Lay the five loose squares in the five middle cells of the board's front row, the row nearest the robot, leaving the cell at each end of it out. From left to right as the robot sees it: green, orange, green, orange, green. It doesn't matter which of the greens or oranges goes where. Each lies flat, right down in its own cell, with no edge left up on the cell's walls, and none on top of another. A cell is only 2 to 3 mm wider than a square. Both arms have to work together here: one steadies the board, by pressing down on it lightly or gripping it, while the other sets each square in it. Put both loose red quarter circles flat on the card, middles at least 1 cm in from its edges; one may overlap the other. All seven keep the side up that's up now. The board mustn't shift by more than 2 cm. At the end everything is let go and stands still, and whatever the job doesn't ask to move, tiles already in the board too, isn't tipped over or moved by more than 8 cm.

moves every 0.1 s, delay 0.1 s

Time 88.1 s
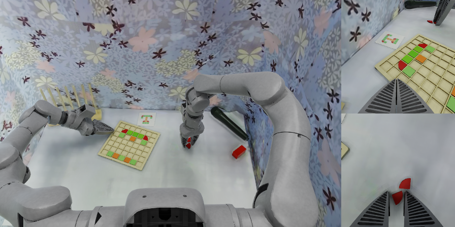C549 R524750416497600507594500533028e575623364 L433747433567570526537500407000e388646336

R502501500500500500490
R502501499500500499492
R501501497500500499492
R502500499500500500492
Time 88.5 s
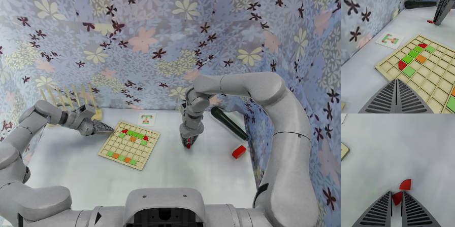C549 R524750417497600507594500533021e575623363 L433747433567570526537500407000e388646336

R502496499
R502492499
R501483499
R501476500
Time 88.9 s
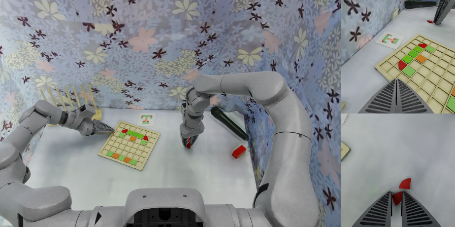C549 R524748416497600507594500533021e576622363 L433747433567570526537500407000e388646336

R501482501
R500491501
R499497499
R499497499
